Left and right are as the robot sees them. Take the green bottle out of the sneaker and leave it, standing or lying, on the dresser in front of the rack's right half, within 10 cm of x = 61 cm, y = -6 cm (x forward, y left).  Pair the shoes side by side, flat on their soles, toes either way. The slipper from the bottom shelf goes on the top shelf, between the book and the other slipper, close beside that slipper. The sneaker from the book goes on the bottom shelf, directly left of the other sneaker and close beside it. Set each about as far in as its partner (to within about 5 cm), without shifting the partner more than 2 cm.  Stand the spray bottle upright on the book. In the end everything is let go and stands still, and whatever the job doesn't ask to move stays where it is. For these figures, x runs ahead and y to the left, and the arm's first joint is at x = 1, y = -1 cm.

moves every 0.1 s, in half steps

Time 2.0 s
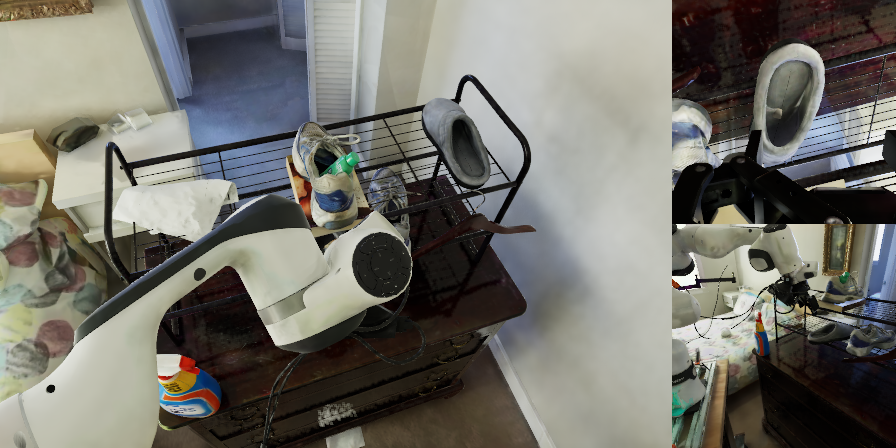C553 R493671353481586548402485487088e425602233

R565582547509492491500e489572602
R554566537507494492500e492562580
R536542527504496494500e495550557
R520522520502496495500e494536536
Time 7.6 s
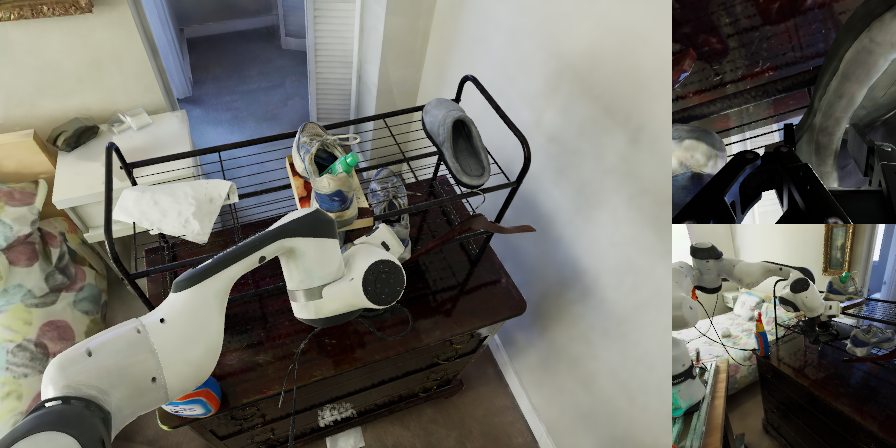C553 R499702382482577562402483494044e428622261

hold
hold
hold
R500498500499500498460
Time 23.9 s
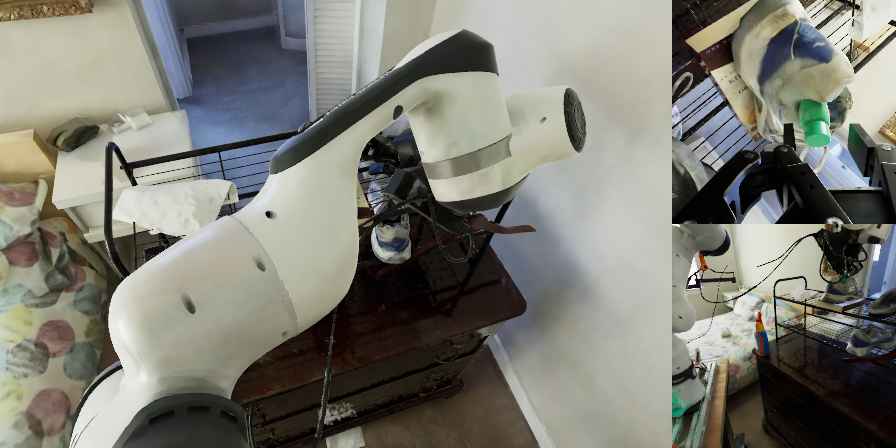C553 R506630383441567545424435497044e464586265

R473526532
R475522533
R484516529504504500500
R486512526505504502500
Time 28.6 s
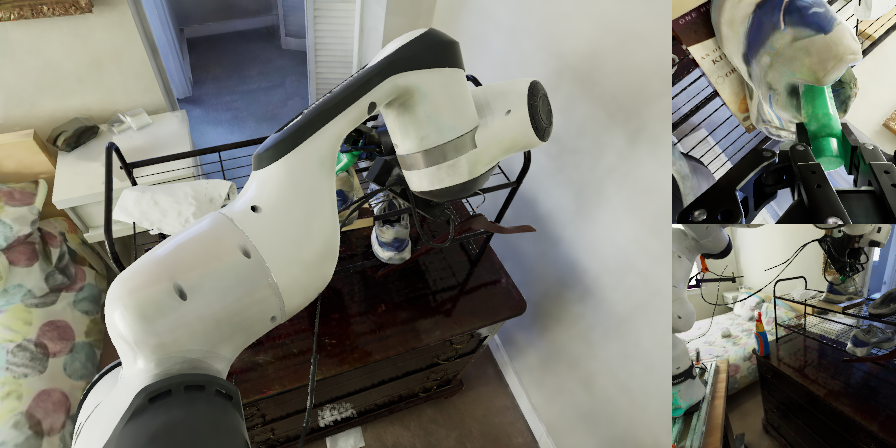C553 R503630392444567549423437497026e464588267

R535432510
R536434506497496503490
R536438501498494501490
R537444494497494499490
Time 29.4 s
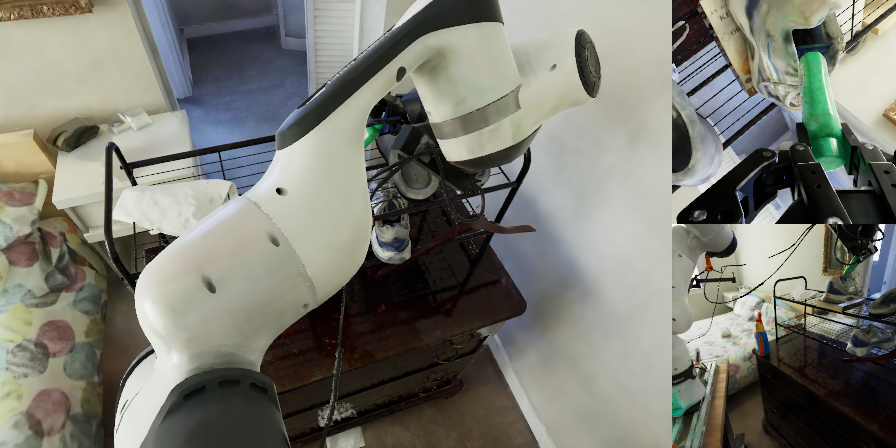C553 R510618393446568550421439497026e471587269

R499494494495494504490
R501494493495496504490
R504494494
R502494495
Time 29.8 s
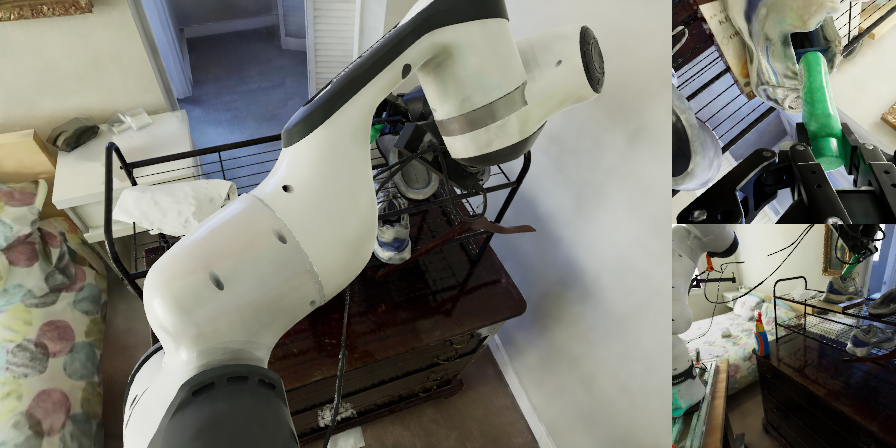C553 R511618393444568548422438497026e472588270

R499496498
hold
hold
hold
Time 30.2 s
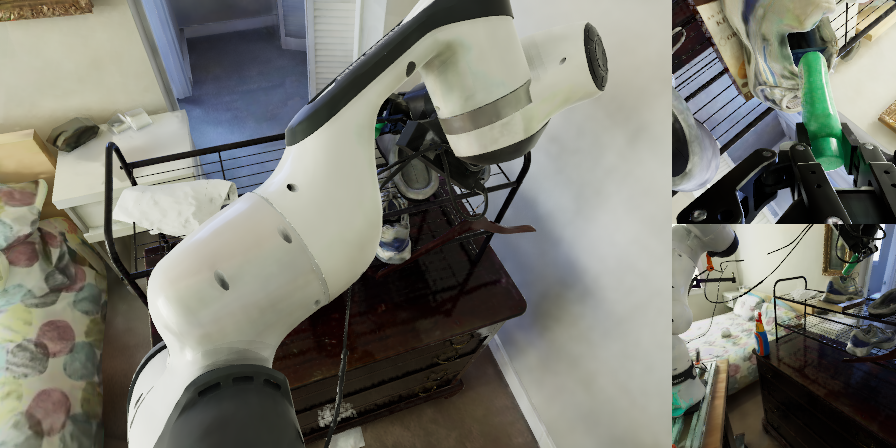C553 R510617392444568547422437497026e473587270

hold
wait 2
R520492487501500493490
R539482474502500486490
R556486453505498478490
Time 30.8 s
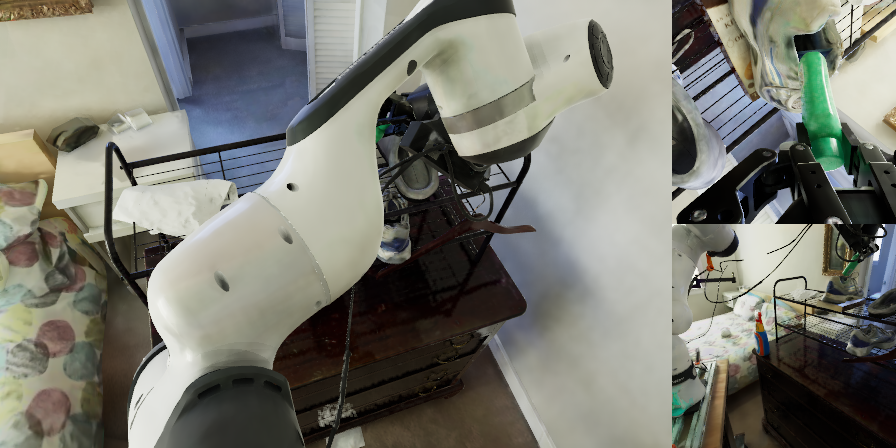C553 R513617391446570547420440497026e473587269

R563490436507496471490
R562500424508496468490
R539506441506496475490
R532530444507496477490
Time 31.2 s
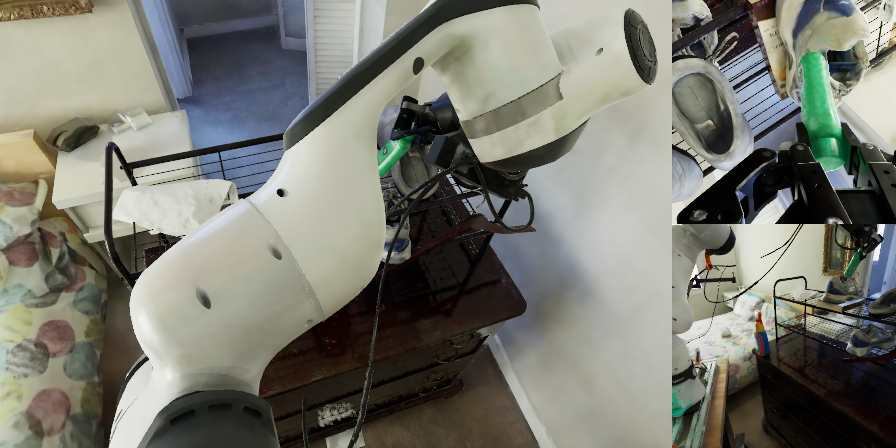C553 R522615382455575547413451496026e470585267

R530552445506496475490
R539570441506498469490
R535560456507500473490
R531568462507502473490
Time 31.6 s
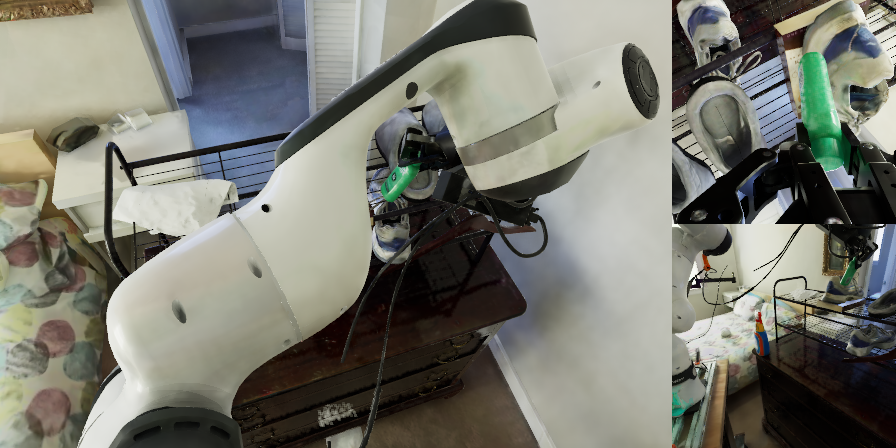C553 R526623375459578547410458493026e465586264

R530576465508502470490
R533588461508502468490
R527570468507502473490
R525572469508502474490
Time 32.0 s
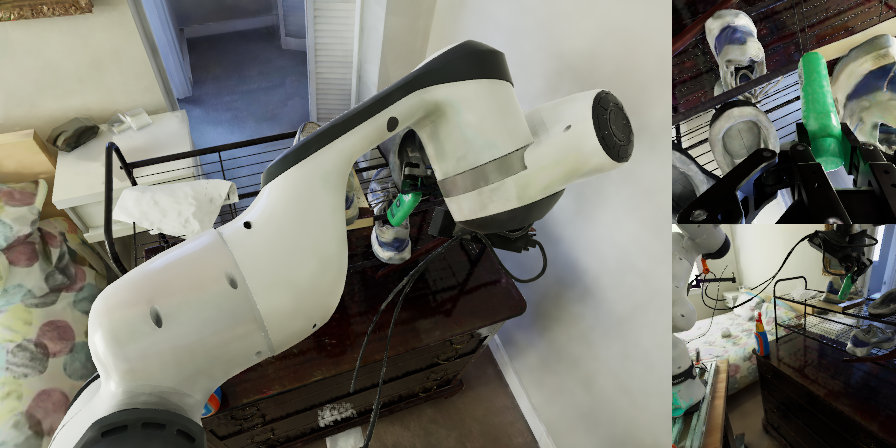C553 R528634370466581547407465492026e459588264

R524574471508502474490
R524584471510500474490
R521566478512502477490
R520570480512502477490
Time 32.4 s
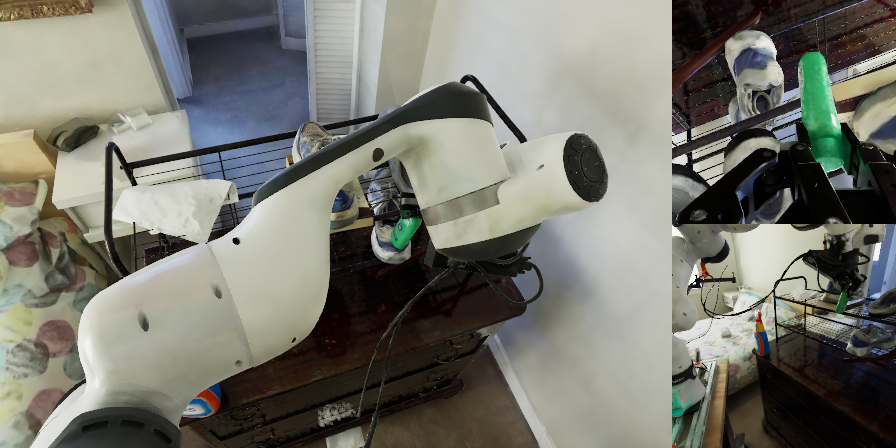C553 R530645366471583547405472490026e453591263

R519576483512502477490
R519588483511502475490
R518570485508502479490
R519574485508502479490
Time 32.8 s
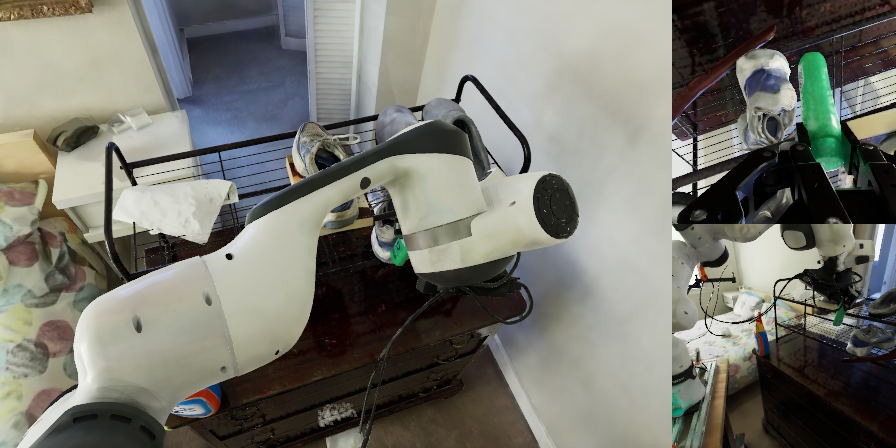C553 R530657364475584548403477489026e449595263

R521576484510502478490
R523586483512502477490
R521568484510502478490
R521570484508502479490
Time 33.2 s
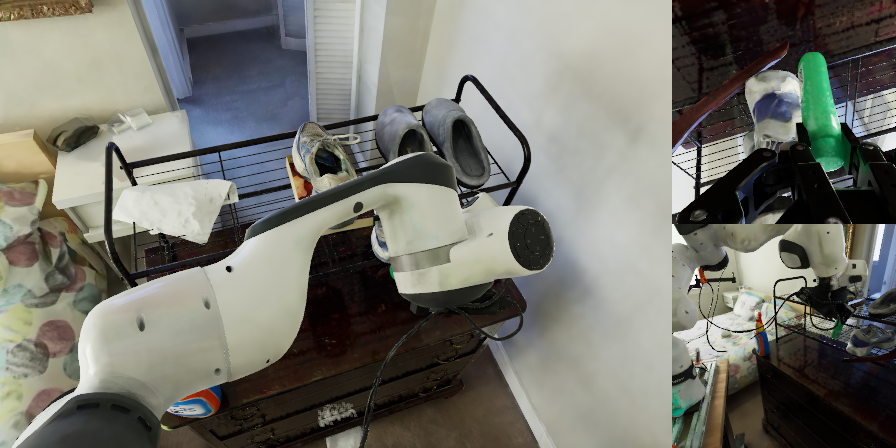C553 R530669363478584549402481488026e446599264

R521574484507502477490
R522584486509502476490
R522566486508504479490
R522570486507504477490
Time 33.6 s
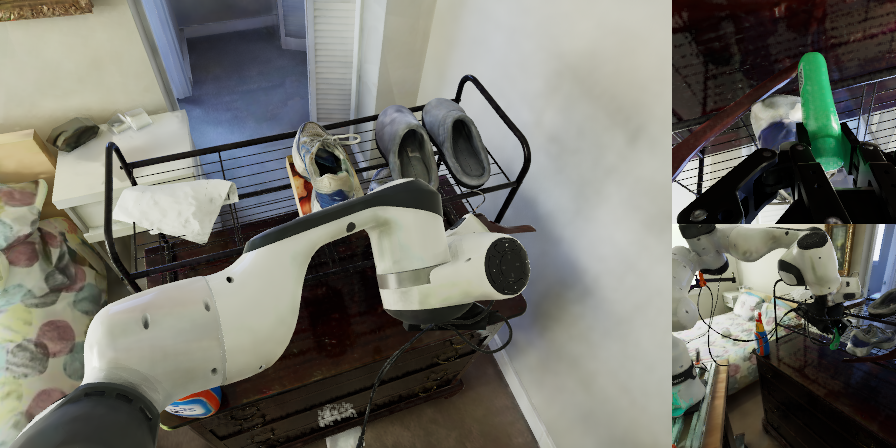C553 R530681362481585549402485488026e443602265

R523572488507504477490
R522582490507504477490
R523564488506504480490
R525566491505504478490
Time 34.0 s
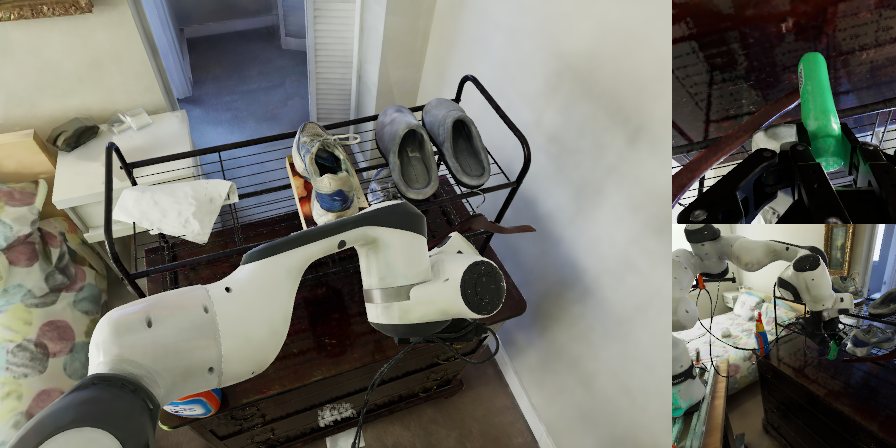C553 R529692361484585550401489488026e441607267

R528568498506504480490
R528580503506506480490
R530564499504506480490
R534568498504506480490
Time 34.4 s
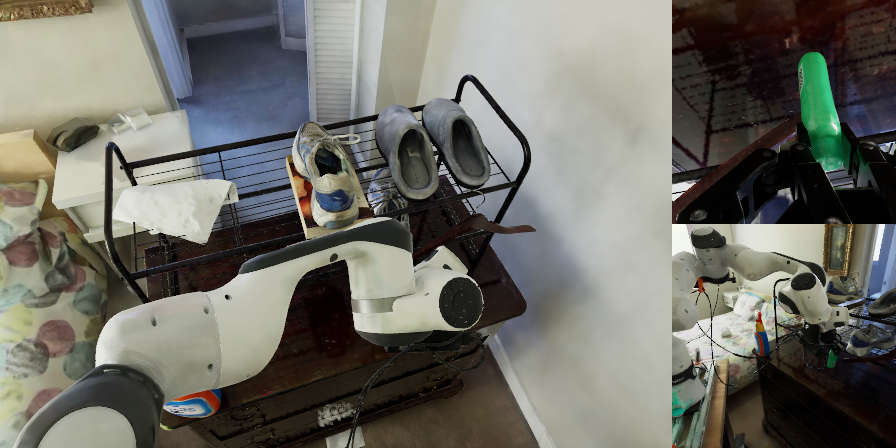C553 R527704362487585551401491489026e439612269

R536570501504504480490
R533578505505504482490
R537558503505504482490
R539552504505504482490
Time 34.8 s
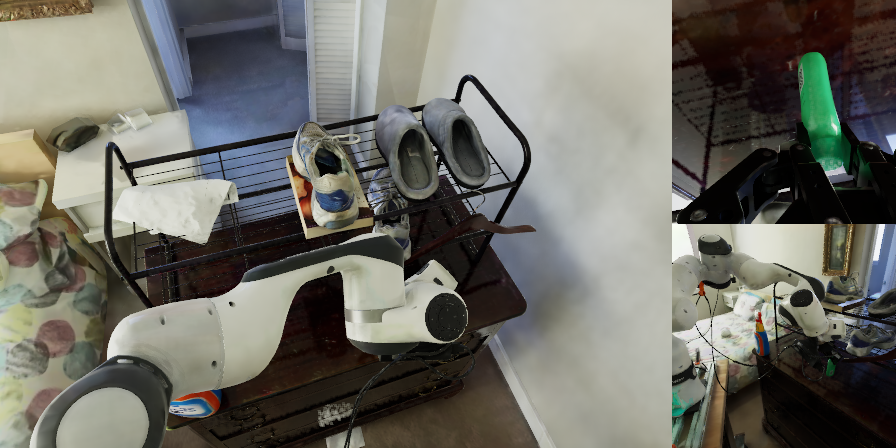C553 R526715362489585551401492490026e438617271

R541544503505502482490
R539542504505502482490
R538532502504502485490
R540526502504502485490
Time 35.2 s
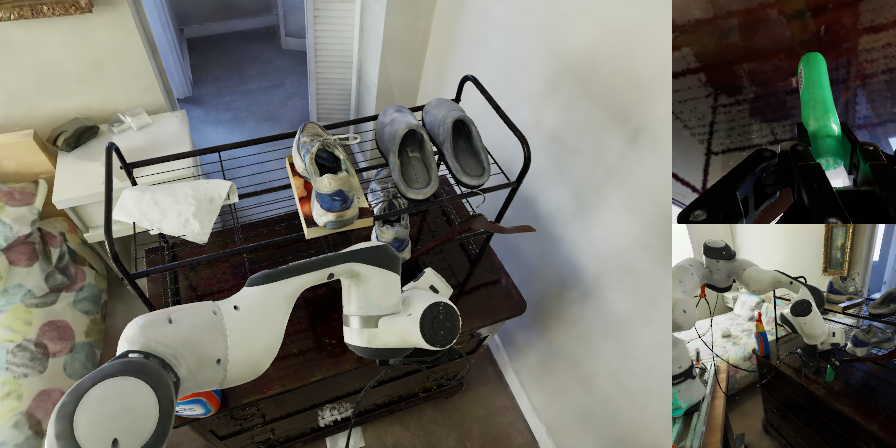C553 R526723362489586551401493491026e438621273

R540520502504502485490
R540518502506502484490
R538516502506502484490
R538510501504502485490
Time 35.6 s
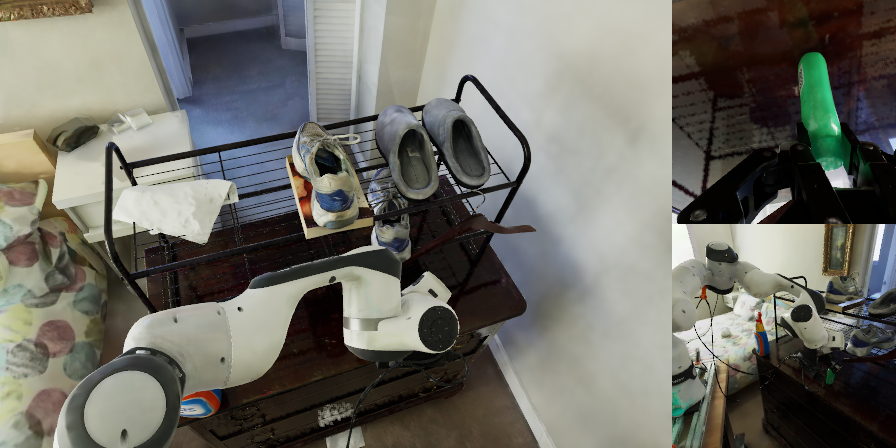C553 R526726363489585551401493490026e439623275

R538510501504502485490
R539510500504502485490
R539512500506502484490
R539508500506502484490
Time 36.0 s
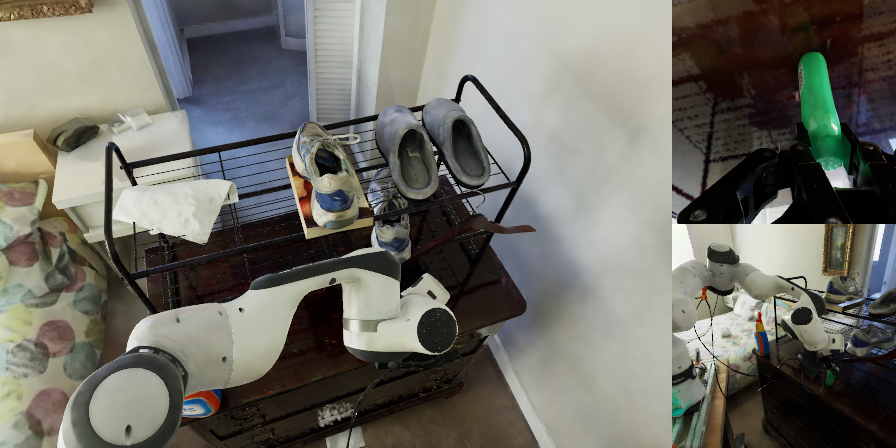C553 R526728363489585551401493490026e439624275

R539506498504502485490
R539506498503502483490
R538506496503502483490
R538506496503502483490
R538506496502502486490
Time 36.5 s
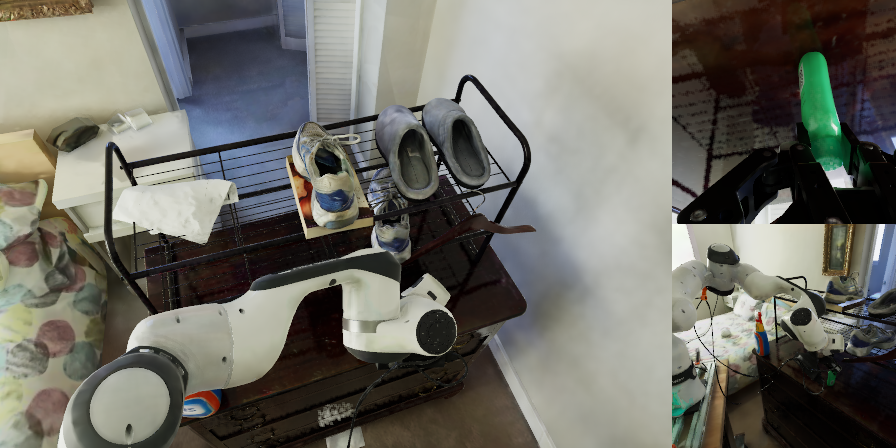C553 R527728364491585552401495491026e439625275

R534506493501502487490
R527506492500502489490
R518506492499502492490
R514506492
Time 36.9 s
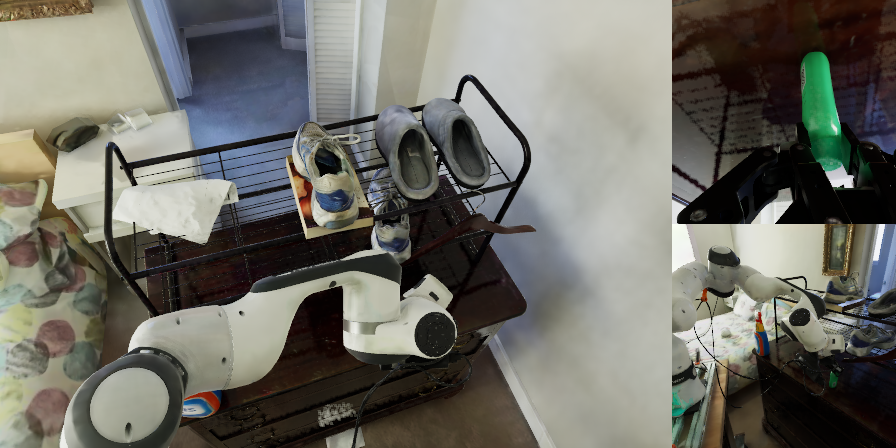C553 R530728364494584553400499492026e438627275

R509506491
R507506492
R507506490
R505506491
R502502495499500498518
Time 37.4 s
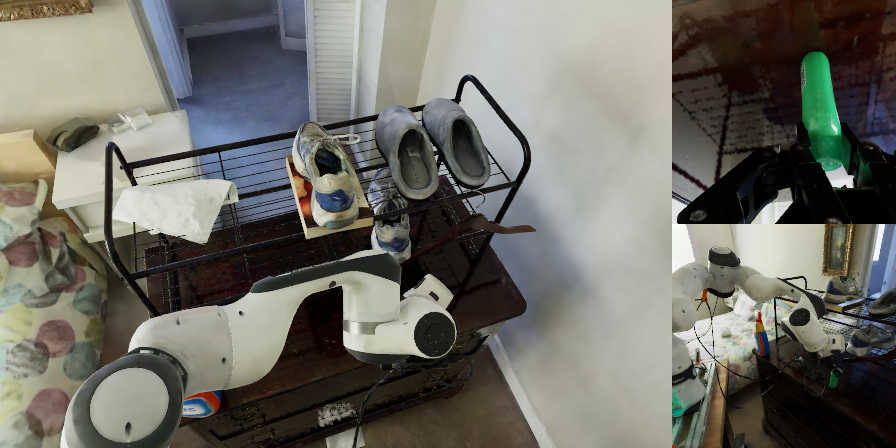C553 R530728364495584553400499492026e438627275

R498500501500500500518
R498498501500500500518
R498496501501500502512
R498474495
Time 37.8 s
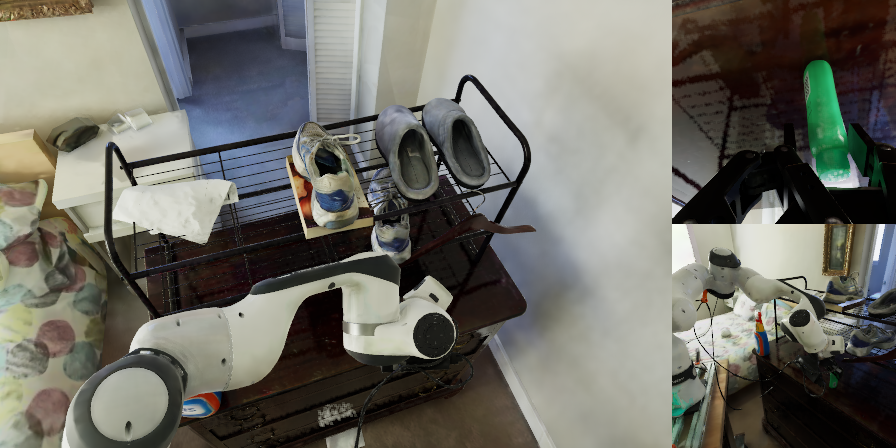C553 R531730363496585552400500491044e438628275

R496454486
R496428471
R495406454
R481376443503498507500
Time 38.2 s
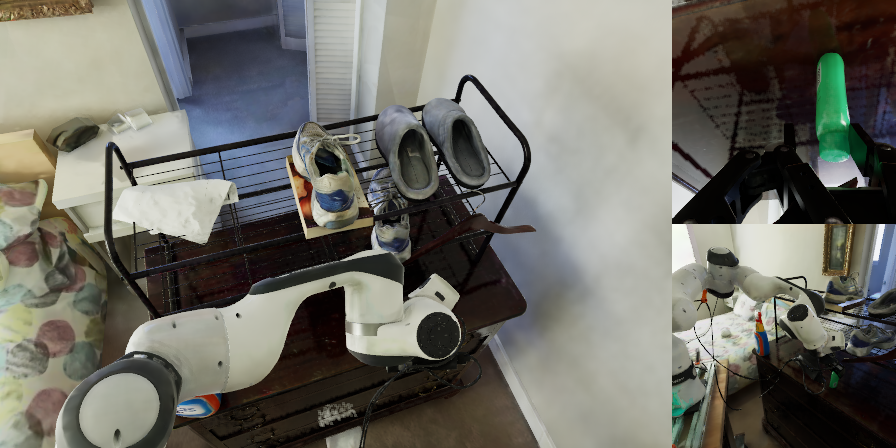C553 R535723361499585553400504492044e437626273

R465358437505496511500
R450344442509494516500
R440344446511492519500
R434348455514492522500
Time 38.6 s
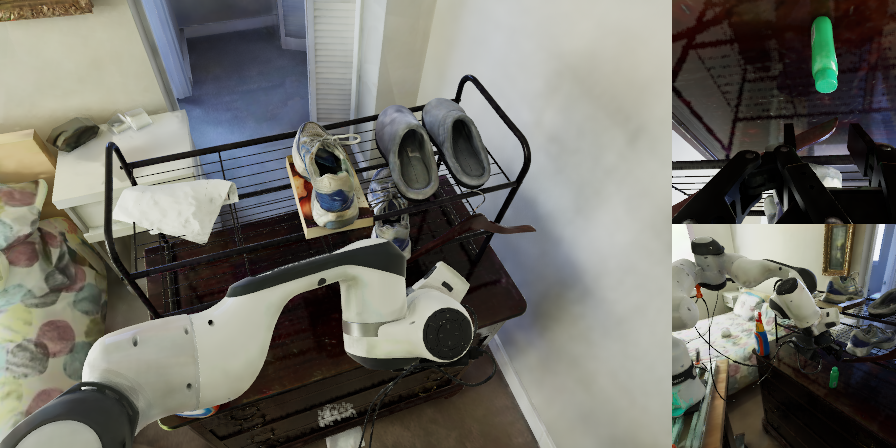C553 R533700357499582557401507489044e432617264

R432354461515490524500
R429358468518490525500
R429362473518488525500
R427368480518488525500
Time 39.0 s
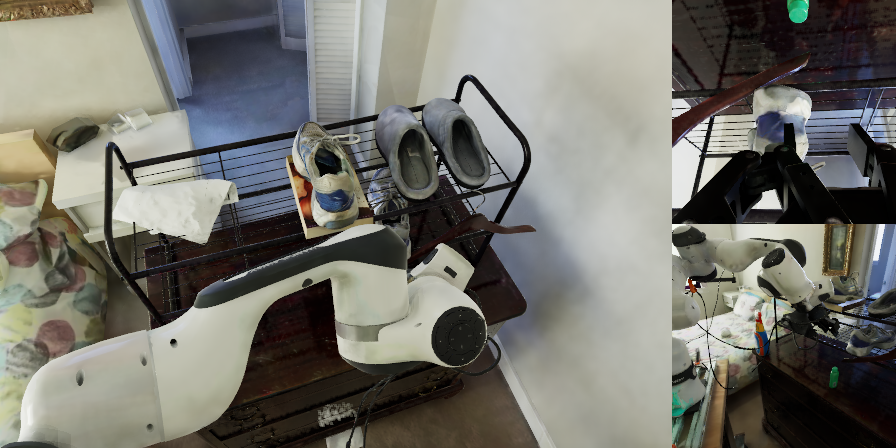C553 R525677357493575566401505484044e429608253

R425372485520488524500
R427376493520488524500
R427378498519486522500
R428380502518486520500
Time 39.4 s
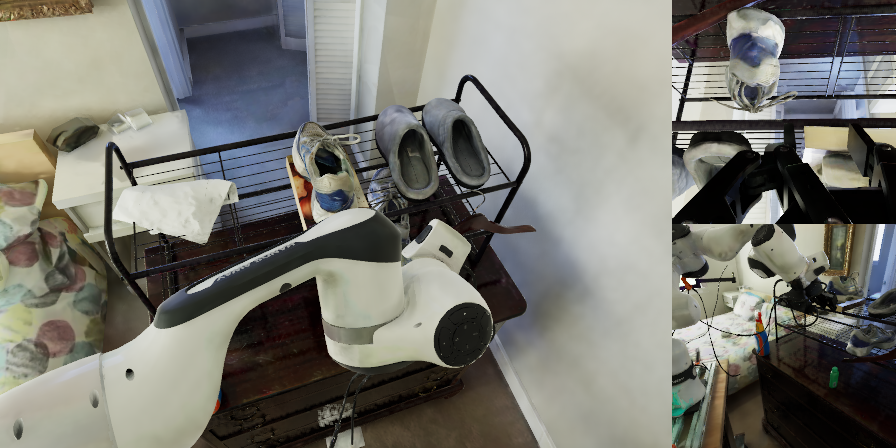C553 R516656360486566574403504478044e427604243

R429380508518486520500
R431380513518486520500
R434382519518486520500
R444402517515488519500
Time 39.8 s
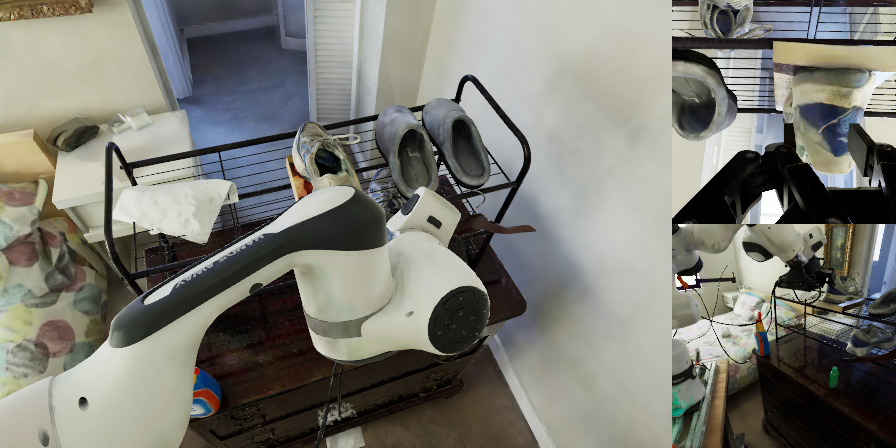C553 R506638364479557580404505472044e427602237

R455422516513490520500
R472454506508494518500
R485478496504496518500
R494492487499496518500
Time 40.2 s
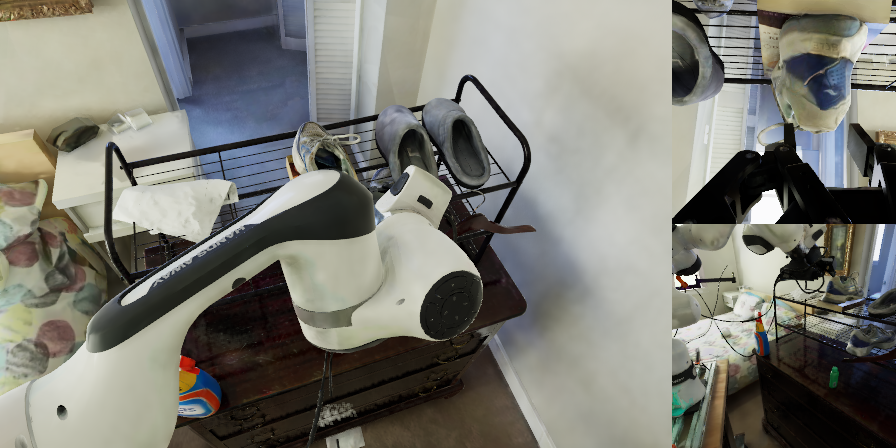C553 R502630368477552582405505469044e426601236

R498496486498498516500
R498498486498498516500
R498498486498498516500
R498498486498498514500
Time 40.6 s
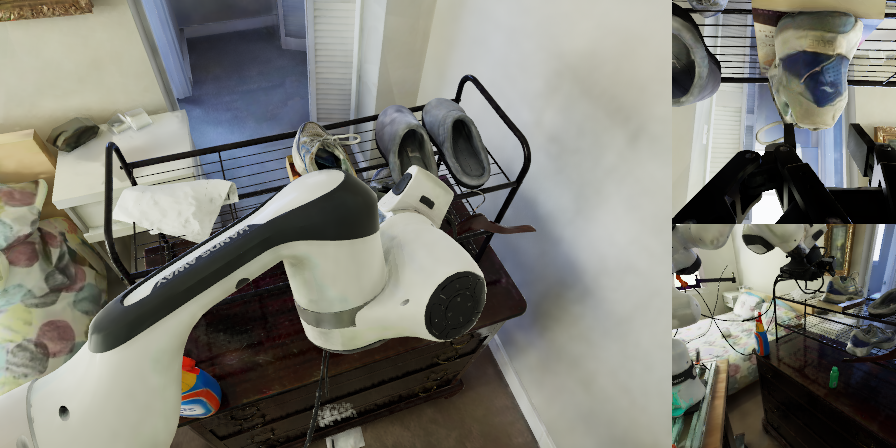C553 R502630367474551582405502469044e427600236

R501502487498498510500
R501504488498498505500
R500508491
R498508495
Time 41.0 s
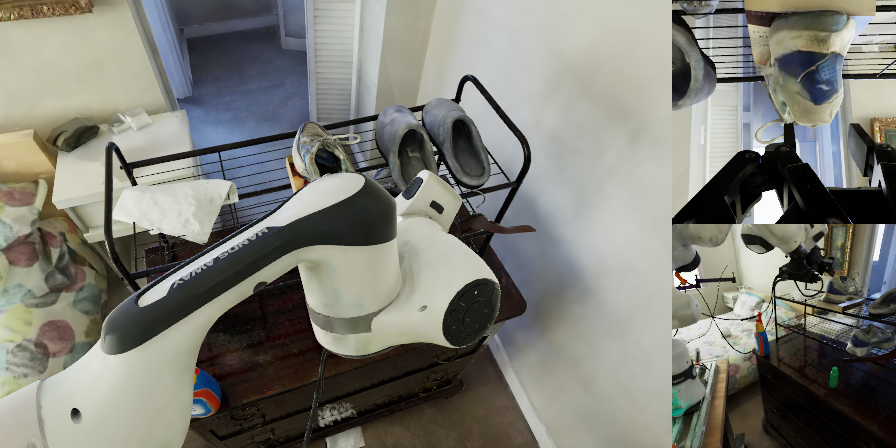C553 R502630366471550582405497468044e429598236

R497506497
R497502497
hold
hold
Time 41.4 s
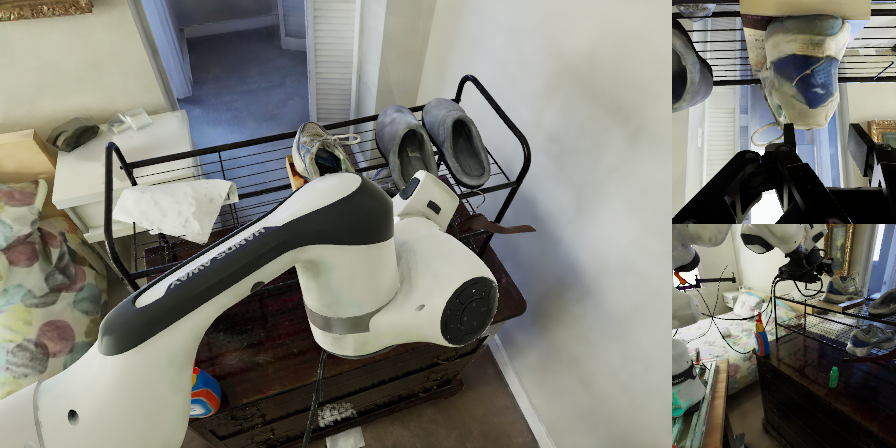C553 R501630366471551581405497468044e429598235

R504500500
R504500500
R504500500
R504500500
R504502500
R504502500
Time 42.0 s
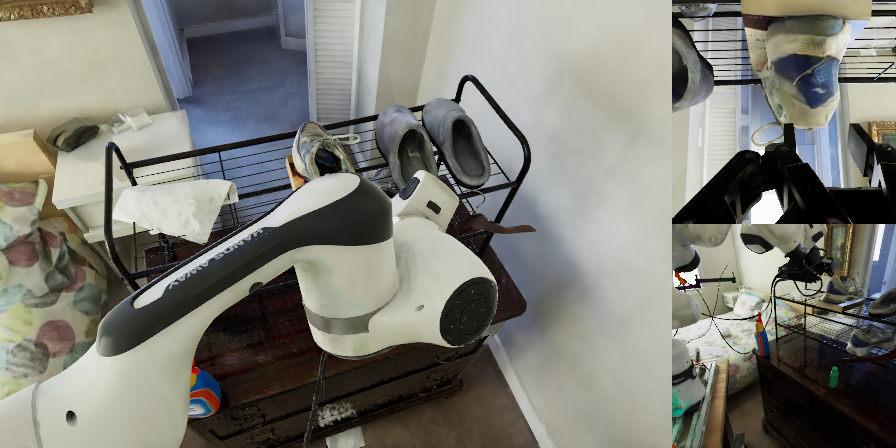C553 R501630366471551581405498468044e428598235

hold
hold
hold
hold
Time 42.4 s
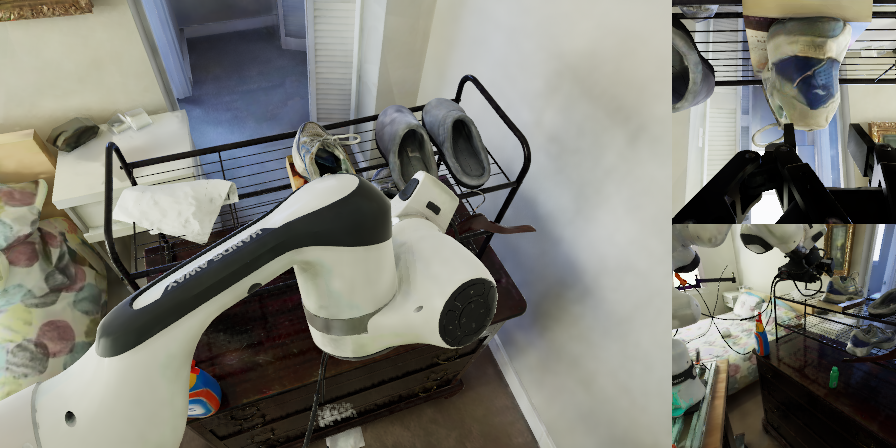C553 R501630365472551581405498468044e428599235

R498502514500502500540
R493506527500502500540
R489510538500504500540
R484512551501504502533
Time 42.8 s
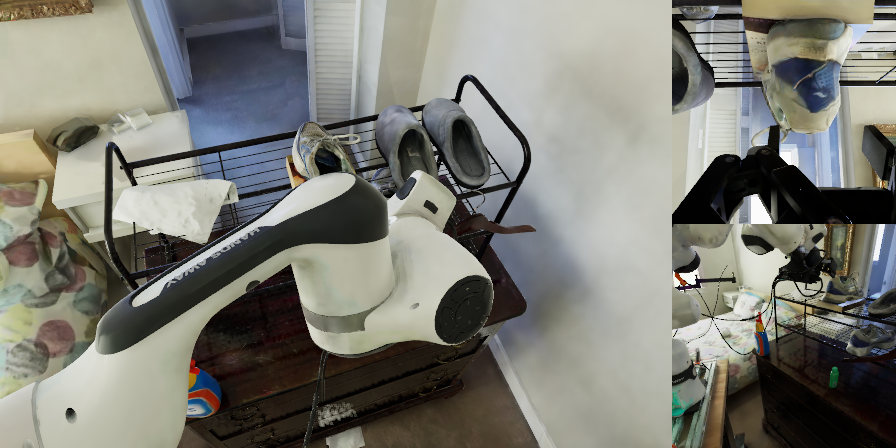C553 R501631367472552581405499468068e428599236

R482512558501504502524
R482510563502506504515
R484508566502506504507
R482508567502506504500
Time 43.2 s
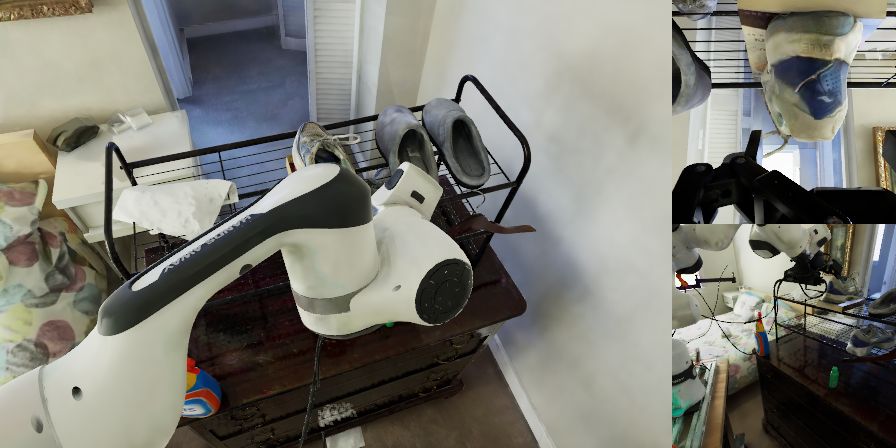C553 R498634373473552581405500469088e428600239

R481508570502506504500
R480508573502506504500
R478510578502504505500
R478510578502504505500
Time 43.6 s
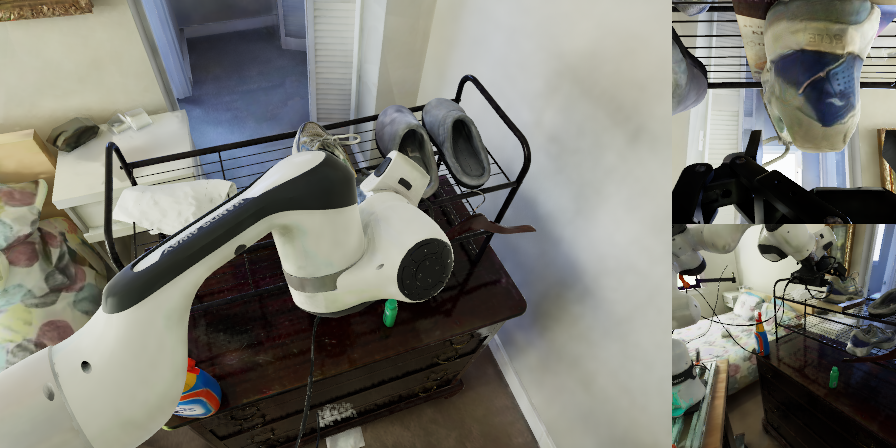C553 R496637381474552581405500469088e428602243

R484504562501504506500
R484502558501504506500
R484498553502504505500
R483498554502504505500
